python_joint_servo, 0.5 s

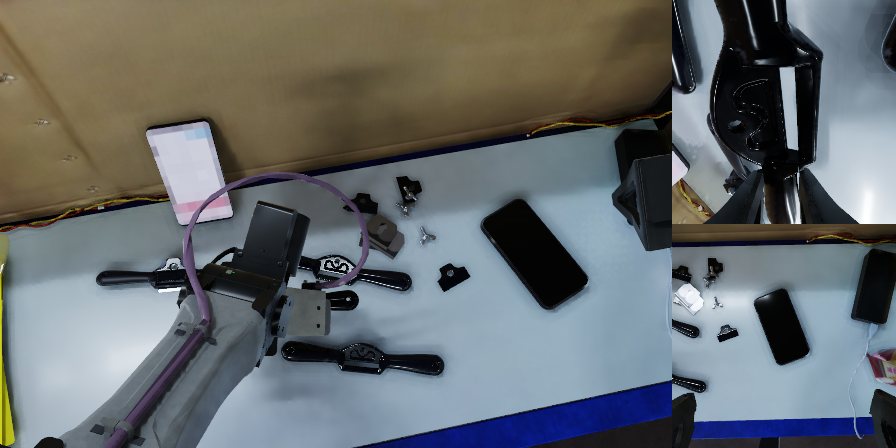R joints -12 75 91 -79 -5 -11, 276 -276 318, 47 -1 -88, -1 -100 1, 90. L joints -26 101 57 -33 -18 76, 330 126 56, 33 18 -93, -94 20 -29, 18. Camera 112 50 739, 41 -8 -91, -19 -98 0
right.servo_j([-0.217, 1.301, 1.583, -1.372, -0.087, -0.188])
right.gripper.move(0.090)
left.servo_j([-0.448, 1.765, 0.994, -0.571, -0.306, 1.331])
left.gripper.move(0.018)

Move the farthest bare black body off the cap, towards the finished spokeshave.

left.servo_j([-0.436, 1.843, 0.945, -0.465, -0.316, 1.324])
left.gripper.move(0.004)
